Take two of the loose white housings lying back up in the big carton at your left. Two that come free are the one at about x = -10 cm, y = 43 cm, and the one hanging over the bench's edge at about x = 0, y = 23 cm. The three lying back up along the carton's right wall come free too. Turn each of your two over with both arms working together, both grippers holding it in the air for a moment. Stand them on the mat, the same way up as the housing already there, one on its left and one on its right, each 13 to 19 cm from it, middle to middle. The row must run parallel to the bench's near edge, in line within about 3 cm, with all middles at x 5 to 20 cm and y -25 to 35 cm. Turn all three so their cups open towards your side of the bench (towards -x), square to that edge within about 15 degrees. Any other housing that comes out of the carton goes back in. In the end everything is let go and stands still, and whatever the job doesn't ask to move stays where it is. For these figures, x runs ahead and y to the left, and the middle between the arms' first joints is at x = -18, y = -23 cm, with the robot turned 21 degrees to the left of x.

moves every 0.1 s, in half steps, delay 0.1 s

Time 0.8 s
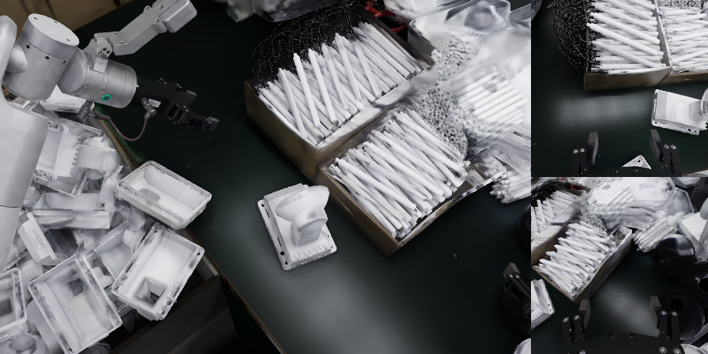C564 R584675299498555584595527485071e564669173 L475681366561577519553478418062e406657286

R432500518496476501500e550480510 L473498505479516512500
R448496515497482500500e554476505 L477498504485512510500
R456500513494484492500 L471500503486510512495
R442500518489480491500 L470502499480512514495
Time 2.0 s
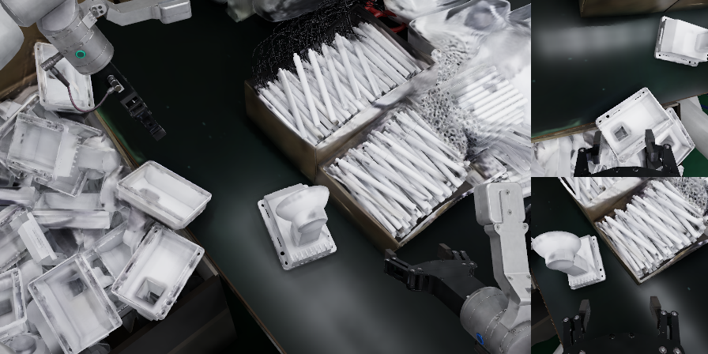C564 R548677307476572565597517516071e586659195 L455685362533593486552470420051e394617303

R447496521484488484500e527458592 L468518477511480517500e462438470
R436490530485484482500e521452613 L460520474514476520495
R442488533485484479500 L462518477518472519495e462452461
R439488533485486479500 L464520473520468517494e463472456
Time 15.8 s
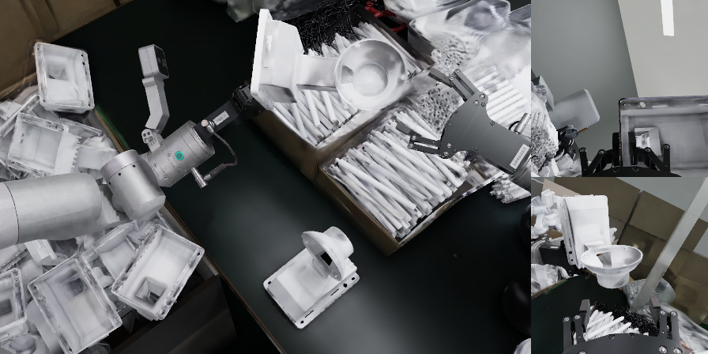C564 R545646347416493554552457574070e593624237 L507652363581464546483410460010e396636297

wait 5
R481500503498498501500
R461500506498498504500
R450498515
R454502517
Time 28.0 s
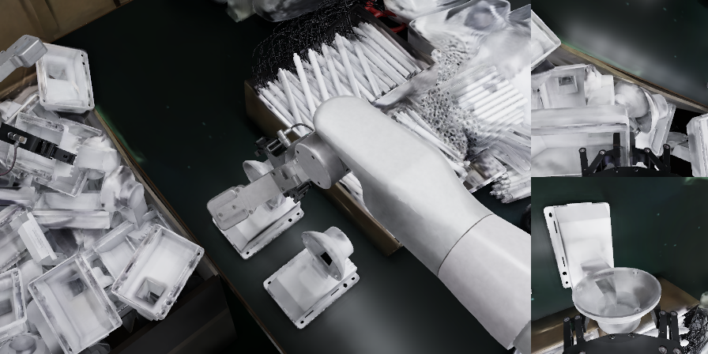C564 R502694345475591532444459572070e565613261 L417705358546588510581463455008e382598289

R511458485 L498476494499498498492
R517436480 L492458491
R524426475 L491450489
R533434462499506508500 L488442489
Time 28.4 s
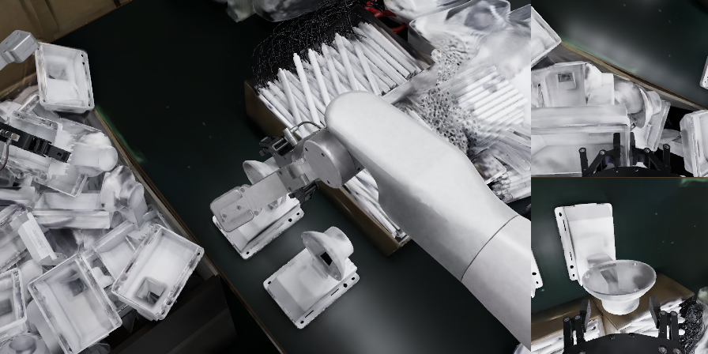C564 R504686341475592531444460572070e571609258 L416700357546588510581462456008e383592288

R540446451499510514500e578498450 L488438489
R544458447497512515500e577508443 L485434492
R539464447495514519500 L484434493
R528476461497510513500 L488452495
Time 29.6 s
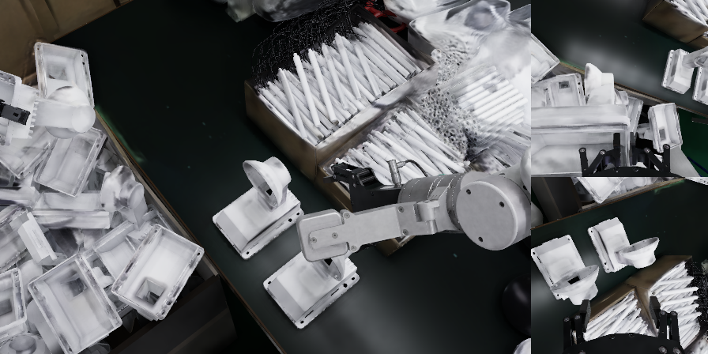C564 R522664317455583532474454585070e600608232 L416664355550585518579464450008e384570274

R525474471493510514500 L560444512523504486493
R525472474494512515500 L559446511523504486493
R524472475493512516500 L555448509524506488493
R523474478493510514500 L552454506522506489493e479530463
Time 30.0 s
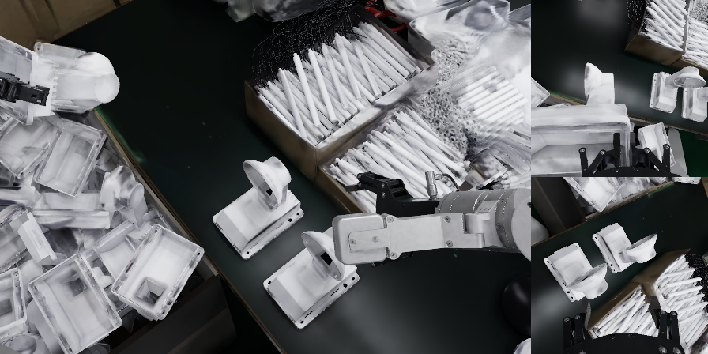C564 R527658312448580531486456589070e604609223 L427654357557577530575467442008e381573266

R522474479492510512500 L554456505524504488493e474540462
R522472476492510515500 L566450507527504485493
R519474482493508514500 L555458503522504489493
R520474483490510513500 L552460500522506489493
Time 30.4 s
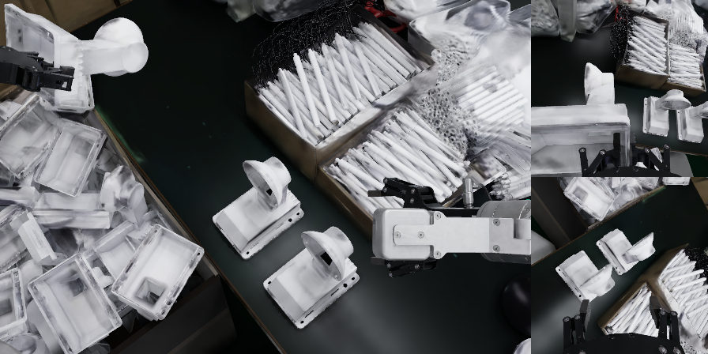C564 R531653307442576530497461592070e607609216 L438645359563566540571472435008e377578259

R520470483489510515500 L558458501525506487493e483538480
R519474489492510512500 L550466500521504490493e483544483
R518474493492510512500 L557464499524504488493
R518468490489510515500 L564460499528506487493
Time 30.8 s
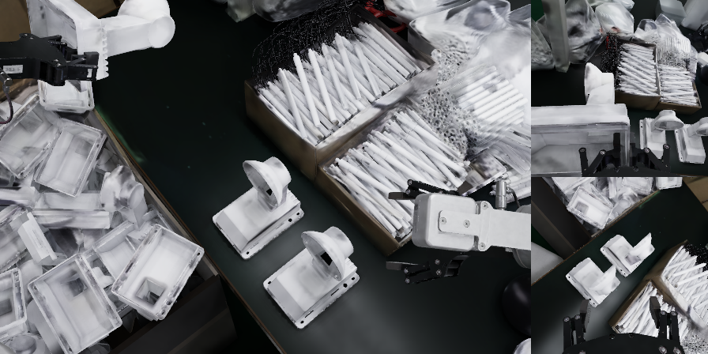C564 R534647304437572529507468594070e608608211 L448638360568554549567479429008e375583256

R516474494492510512500e504484483 L549472493519506489493
R516474497491510511500e503480487 L549474493519504489493
R519466497487512513500 L560470494527504488493e491534502
R514474498492508509500 L549480490519506492493e491534505
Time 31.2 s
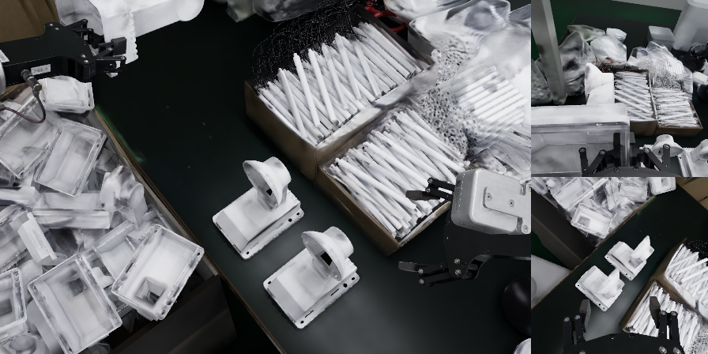C564 R537641302432568528517477596070e609607209 L458632360573539556564487425008e374586255

R513474503491508511500 L552476490521506488493
R513464503485512513500 L560472491530504486493
R509472505491508508500 L548484486518506490493
R506470508492508509500 L548488483519506492493
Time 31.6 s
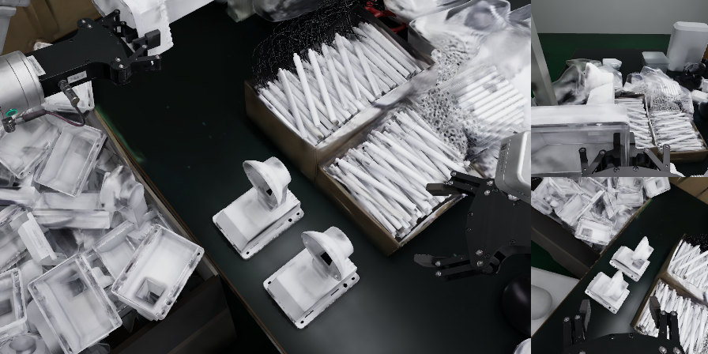C564 R540636302429565527525488596070e609605208 L469627358577524559561495421008e373591258

R508464509485512513500e498478507 L560478484529504488493
R508474509491508508500e500476506 L547490481516506492493
R506474513490508506500 L544494481516506492493
R504464517483512511500 L557488478529504488493
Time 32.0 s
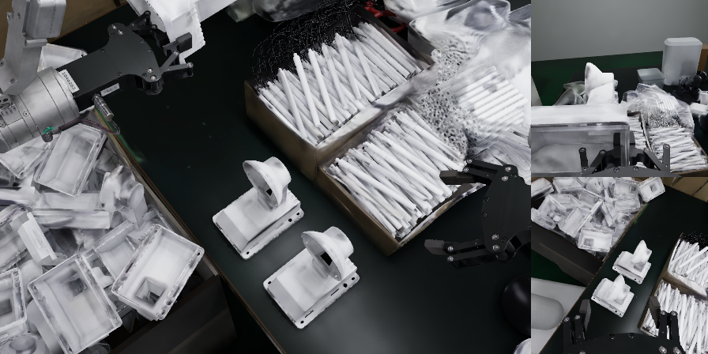C564 R542630304426562526532498595070e609602209 L478624356580509560559505420008e373593263

R502460524481514511500 L571496464532508486493
R500458528481512511500 L570502459531508487493
R497458534482512510500 L565510456529506488493
R495460538482514510500 L563514450528508487493
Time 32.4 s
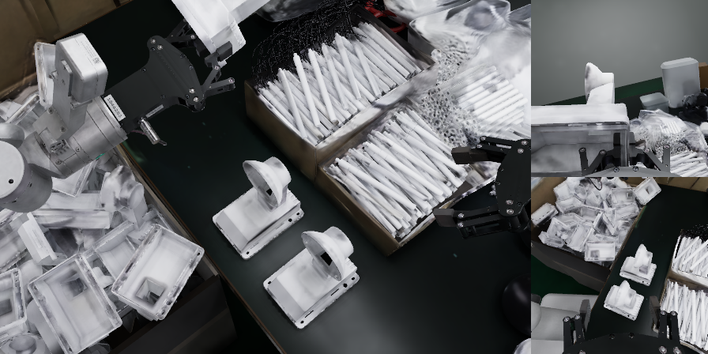C564 R543623309423559525541515590070e607599214 L491622350581487557558521421008e376598275

R494472524490508506500e490472522 L540514469516506492493
R492476525490506503500e486470524 L532520470516504494493
R495472538484512503500 L538522458525502492493
R490474532488508505500 L536524459516506494493
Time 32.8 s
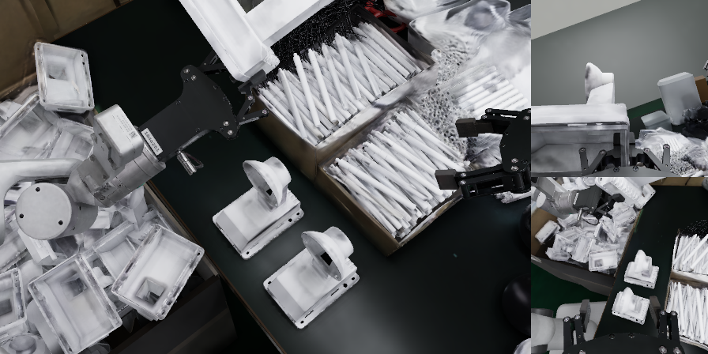C564 R542617315422558525547527584070e605595220 L499624342581472551558531425008e380605287

R489480530490508503500 L528530461515506496493
R489482533488508502500 L523532459519502495493
R486482533490506501500 L525536458515504496493
R488484526491506502500e481468524 L520528468510504497493
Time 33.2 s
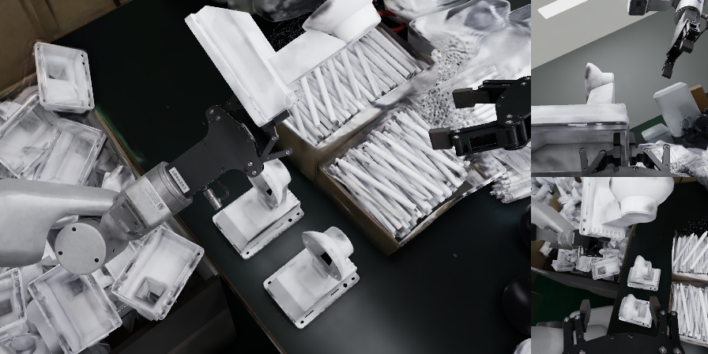C564 R541613321422558525551536578070e601592227 L505629333581462544557539428008e386612295

R492492515e488470507 L510516484
R496496514499502498500 L507516486503500500493
R492496515497502500500 L504516483506500500493
R490496513497502500500 L506518482504502499493
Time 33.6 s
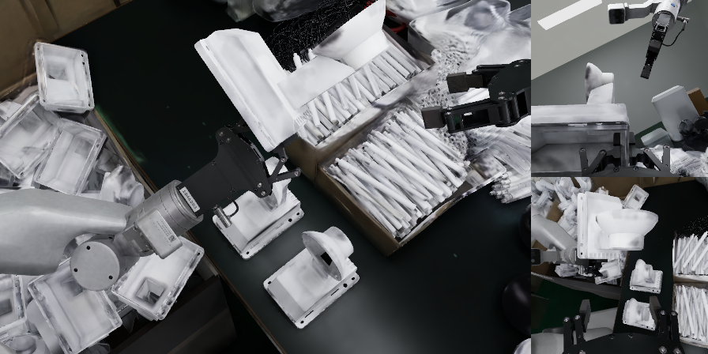C564 R539611324422558524553539575070e598588230 L507632329581458541557542429008e389615298

R492498512497502500500 L505514488
R493498511e490478506 L504512489503500500493
R495498509497502500500e488476505 L504510489
R498498510 L504512489503502500493
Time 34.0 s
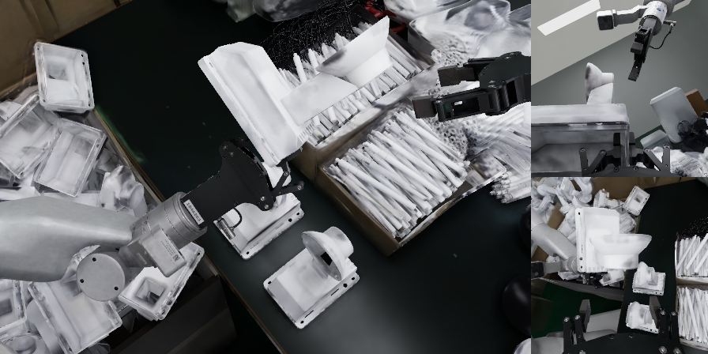C564 R537611326422557524553542574070e597586232 L508635327581457540557543430008e391618300

R495496509499502498500 L504510489
R495498507 L502508493503500500493
R497500505 L502506496
Re496488501 L502504499e498508494
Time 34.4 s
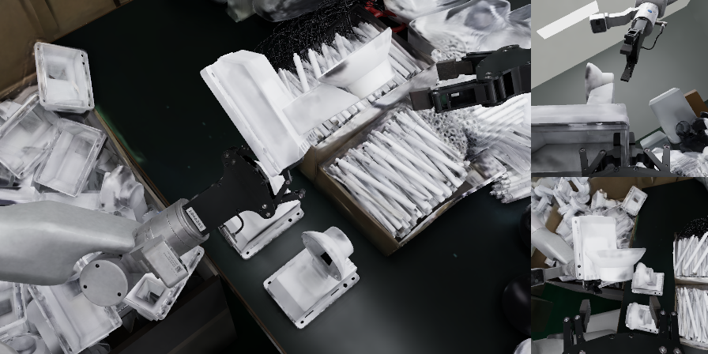C564 R537611328422558524554542573070e595584233 L508636325581456538557545431008e392619300

Re496488498 Le496508493
hold
hold
hold
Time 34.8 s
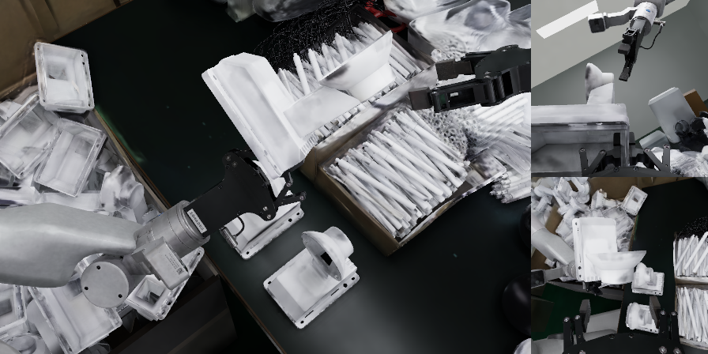C564 R537611328422558524554543572070e595583233 L509637325581456538557545431008e391620300

hold
hold
hold
hold
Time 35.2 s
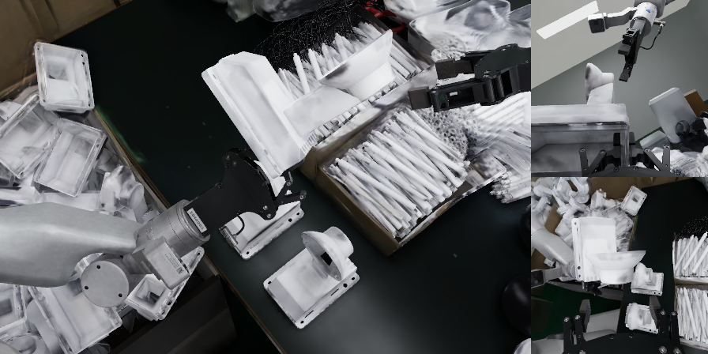C564 R537611328422558524554542573070e595583233 L509636325581456538557545431008e391620300

R485506504500502497500
R471514509
R460520508
R464524507499500498500
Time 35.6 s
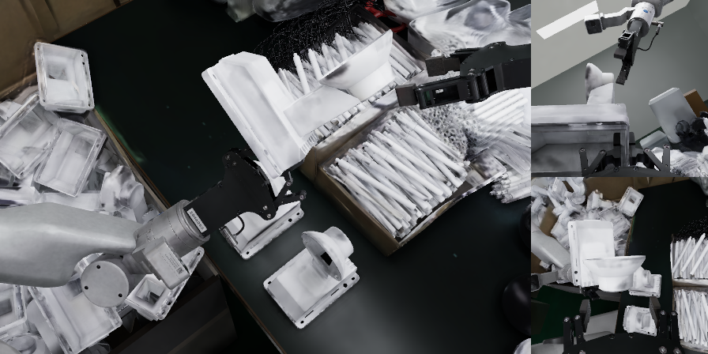C564 R534612330424559526556541572070e594583234 L509637325581456538557545431008e391620299

R470522504
R476516502
R486512502e494492502
R487510500e494488502
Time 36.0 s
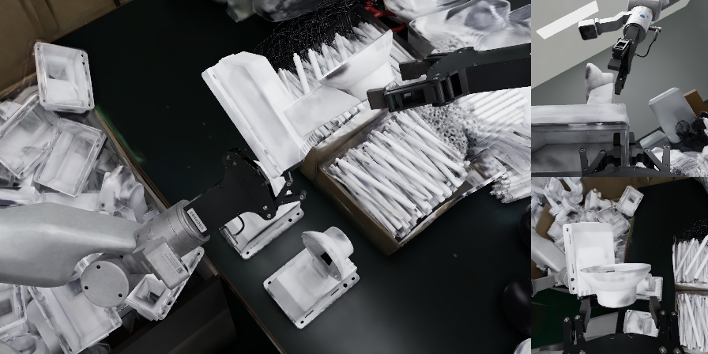C564 R528616331424560526557541572070e593585236 L509637325581456538557545431008e391620299

R490510503
R486508502
R486510502
R487512500
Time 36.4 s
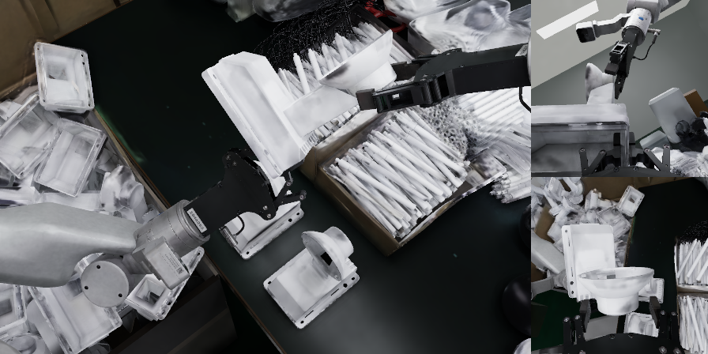C564 R526617332425560526557540572070e593584237 L509637325581456538557545431008e391620299

R487510500
R492504499500498500460
R494502500500498500460
R497500500501498502460
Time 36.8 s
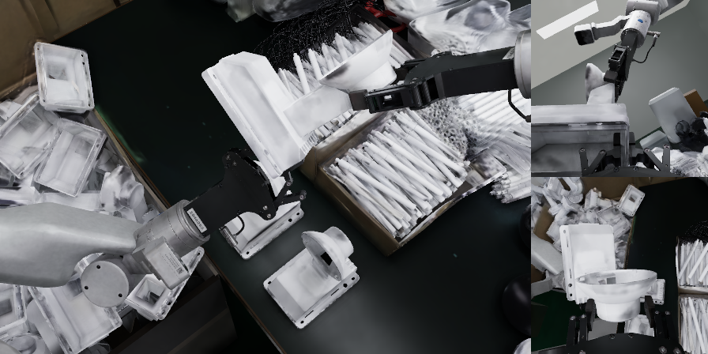C564 R525619332424560526557540572053e592584238 L509637325581456538557545431008e391620299

R499500498501500502460
R499502498500500500460
R500502500500500500460
hold
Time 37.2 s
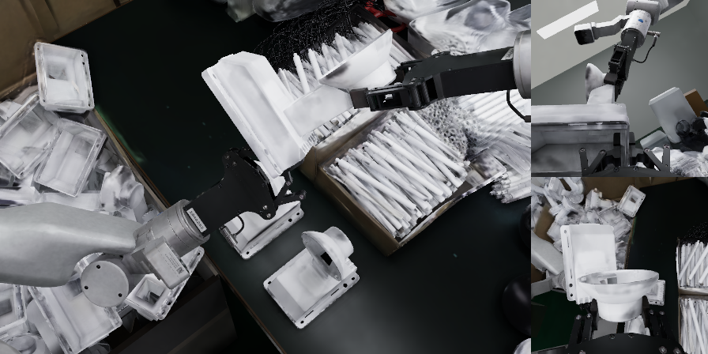C564 R524619332424560526556540572048e592585238 L508637325581456538557545431008e391620299

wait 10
L500500500500500500532
L500500500500500500532
L500500500500500500525
L500500500500500500507
hold
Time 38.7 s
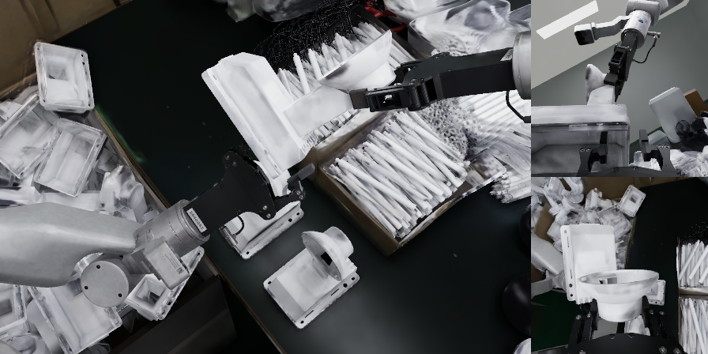C564 R524619332424560526556540572048e592585238 L508637325581456538557545431038e391620299

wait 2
L482510491
L463520484
L449532480
L442536478
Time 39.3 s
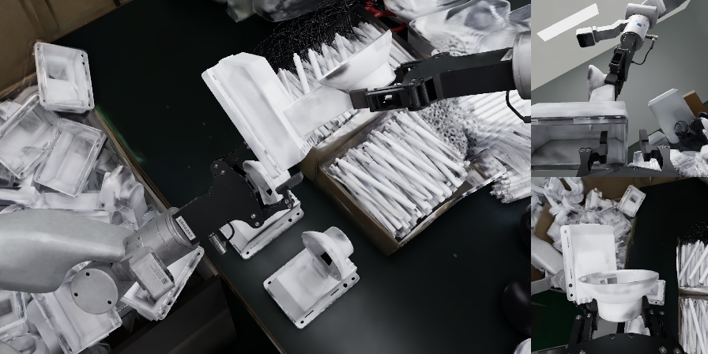C564 R524619332424560526556540572048e592585237 L504638322581455537557545431038e390619298

L451534481
R519506482505492496490 L472522492498500501506
R537514464508486494490e518490472 L485512497498500501506
R543524451511482491490 L487506500498498501508
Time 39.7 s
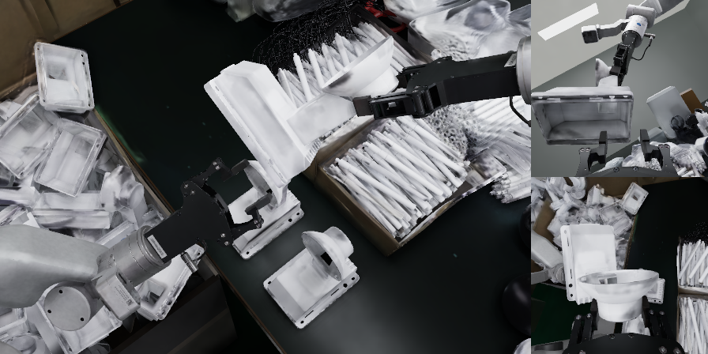C564 R526620330424561524554538576048e593585236 L496643319581455537556545431041e387618296

R539532447514478488490 L487506500500498500506
R528528456511482491490 L490504498
R527530457511482491490 L490506501498500501506e490500488
R526536450515476490490 L487506503498500501505e488498486
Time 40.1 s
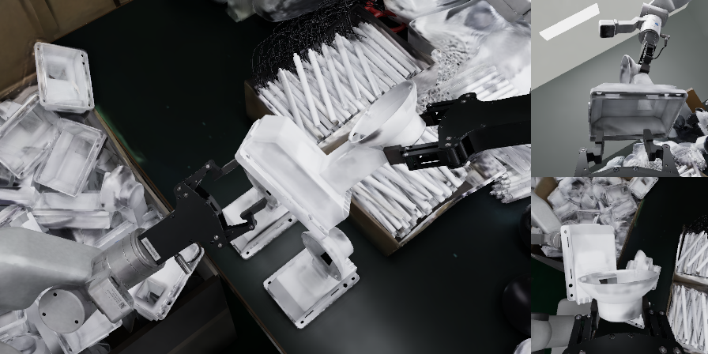C564 R533626320426564519544527586048e598584229 L494643318581455538557545431049e387617295

R520526462509484492490 L487506503
R519530463509484492490 L488502505500498500506
R522540455517474489490 L485500507500500500506
R516528469510484494490 L490500506
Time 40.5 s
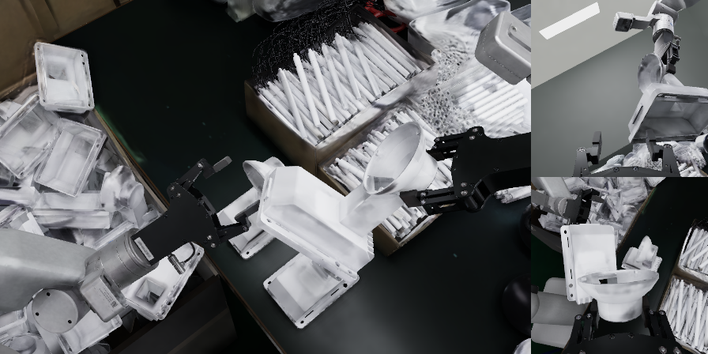C564 R537633312428568514532514594048e601585224 L492644319581455538557544431055e385617293

R512528471509486495490 L491500508501498502506
R518542462515476490490 L488498507501498502505
R521550456517472489490 L486496509500500500509
R518548459517472489490 L488496510500500500506
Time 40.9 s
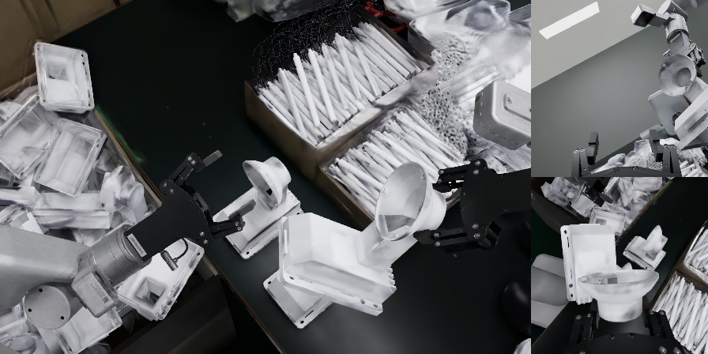C564 R541640305431572510517502599048e603587220 L490644320581456538556545431063e384615292

R515550462517472489490 L489496512500498500506
R513550463518472490490 L487494513
R513550466518472490490e506498482 L487494513
R513552468518474490490e503494485 L489494515
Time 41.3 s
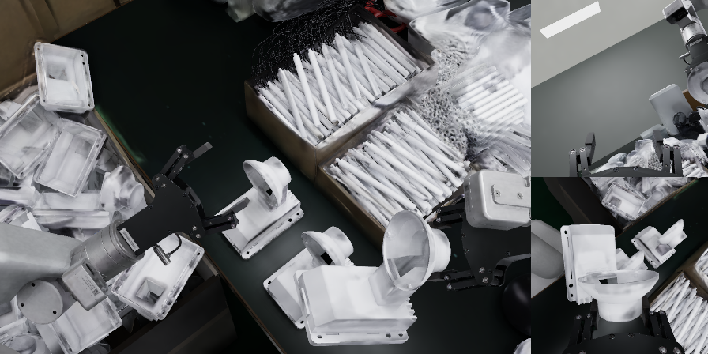C564 R544651297435576506495488599048e605589216 L488643321581456538557544430069e384613292

R514550473518474487490 L490492513
R512548474518472487490 L490492513
R508552475519472489490 L490492513
R506558476519474489490 L490492513
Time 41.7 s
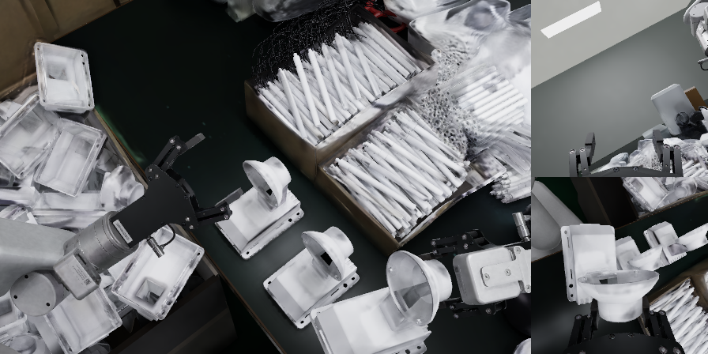C564 R547661292442581505473475593048e606589214 L486641324581456538557544430069e383611291

R505560478518474490490 L490492513
R505562478518472490490 L490492513
R503566482516476492490 L492492512
R498560486512482495490 L495494509
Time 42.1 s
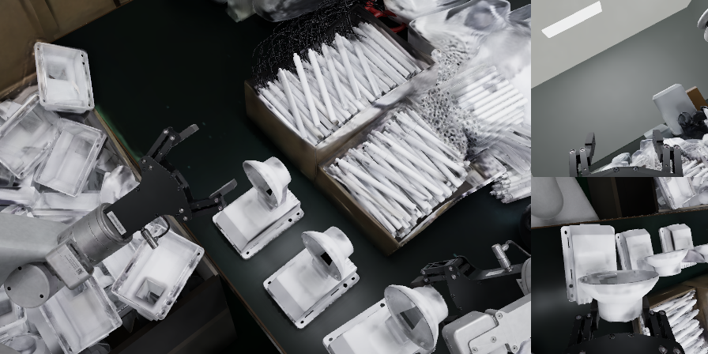C564 R549673289448585507452465581048e607593212 L484640326581456538557544431069e382610290

R497552487507486496490 L496494508
R499538490505490496490 L495496507
R499530493 L495496507
R496526495 L497496505
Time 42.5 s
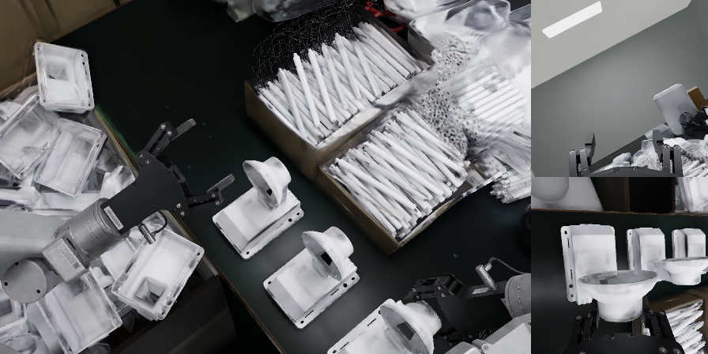C564 R549682287451587507444462574048e607596212 L484639327581456538557544431069e382609290

R497524497500498500490 L498496504
R499520498 L498498504
R499518498 L498498504
R500516497 L498498504
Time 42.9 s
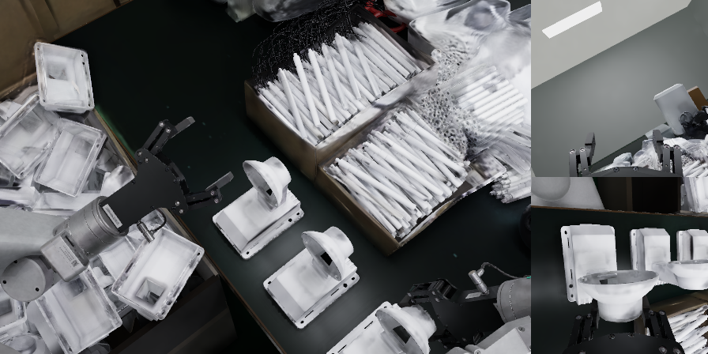C564 R548686287451587507443461573048e607598213 L483639327581456538557544431069e382608290

R500516497 L498498504
R499516498 L497498503
R499514498500500500490
R500508497
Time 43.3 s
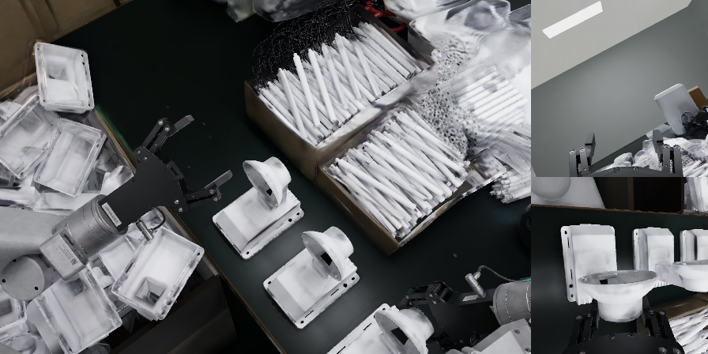C564 R548689287451587507443461573048e607599214 L483638327581456538557544431069e382608290

hold
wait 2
R500508500
R498516501
R498518501
